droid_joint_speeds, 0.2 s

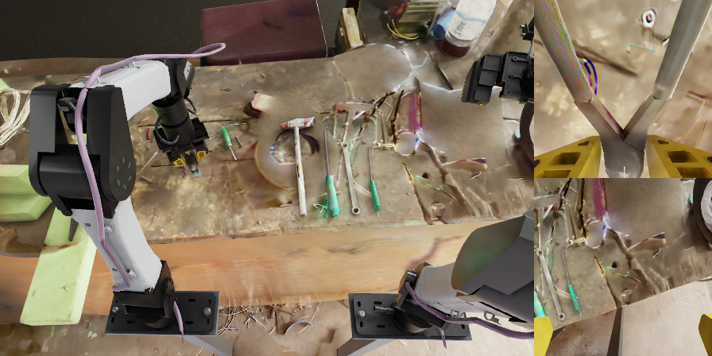R joints -27 78 96 -83 -5 -11, 257 -342 300, 43 -11 -90, -25 -97 0, 94. L joints -4 105 74 -61 0 -28, 319 209 62, -3 -1 -100, 42 -91 -1, 28. Camera -120 -2 710, 51 5 -86, 2 -100 -4

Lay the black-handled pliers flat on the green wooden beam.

[0.00, 0.00, 0.00, 0.00, 0.00, 0.00, 0.00, 0.65, -0.77, -0.77, -0.03, -0.01, 0.94, 1.00]
